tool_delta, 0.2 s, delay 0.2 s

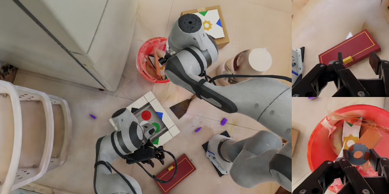R 155 852 281, 0 100 -1, -82 0 -57, 40. L 106 931 -206, 51 51 -70, -85 43 -30, 49. Camera 1100, 5 99 12, 100 -5 0

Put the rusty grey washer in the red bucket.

R484481553500500500460 L480473592492469449499
